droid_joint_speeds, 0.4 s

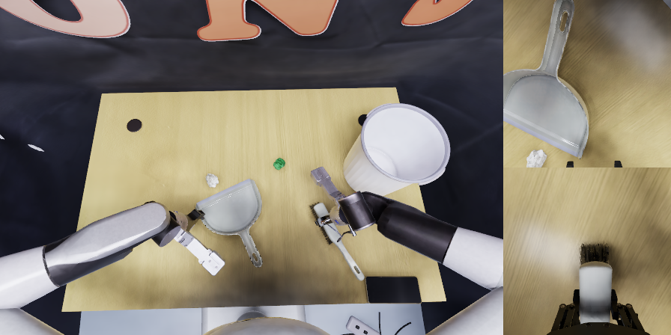R joints 98 61 -126 -112 126 43 -39, 350 -240 46, 12 4 -99, 37 -93 0, 36. L joints -94 60 107 -124 3 23 -67, 327 171 130, 13 -11 -98, -72 67 -17, 53. Camera 187 4 982, 35 -1 -94, -3 -100 0

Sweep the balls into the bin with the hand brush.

[0.21, 0.10, 0.04, -0.11, 0.22, 0.17, -0.15, 1.00, 0.00, 0.00, 0.00, 0.00, 0.00, 0.00, 0.00, 0.24]
